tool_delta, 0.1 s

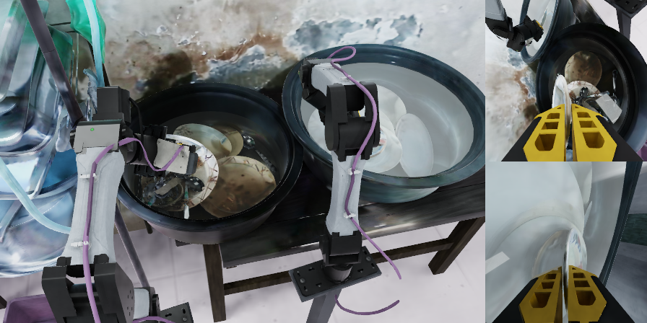R 309 800 838, 73 68 9, 68 -73 0, 4. L -132 649 582, 57 67 48, -17 66 -73, 4. Camera 945, 0 76 65, 100 0 0

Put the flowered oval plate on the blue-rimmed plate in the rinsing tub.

R490506496499498496496 L500500500500500500496
